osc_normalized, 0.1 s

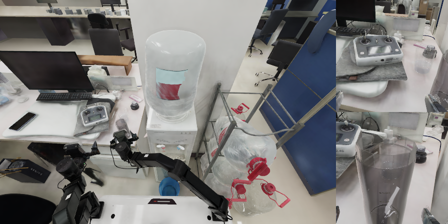R 387 236 103, 92 36 -16, 37 -93 3, 87. L 279 399 168, 99 14 -10, 14 -99 1, 87. Camera -105 -57 834, 69 1 -73, 2 -100 0

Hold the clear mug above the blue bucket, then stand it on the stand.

[-0.030, -0.014, 0.011, 0.000, 0.000, 0.000, -1.00, 0.000, 0.000, 0.000, 0.000, 0.000, 0.000, -1.00]
